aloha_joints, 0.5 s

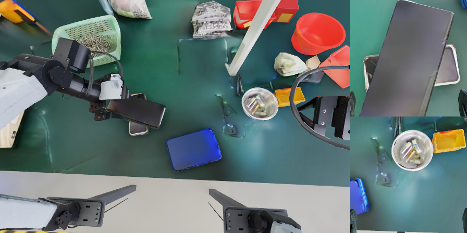R joints -12 78 98 -84 -7 -12, 278 -346 309, 47 3 -88, 4 -100 -1, 98. L joints -12 105 85 -58 28 73, 360 153 131, 8 -50 -86, -100 -5 -7, 98. Camera 152 -50 619, 32 4 -95, 4 -100 -2
[-0.205, 1.836, 1.476, -1.005, 0.493, 1.281, 1.00, -0.205, 1.353, 1.715, -1.461, -0.125, -0.216, 1.00]

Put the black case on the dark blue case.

[-0.226, 1.960, 1.607, -1.092, 0.570, 1.520, 1.00, -0.205, 1.353, 1.715, -1.461, -0.125, -0.216, 1.00]
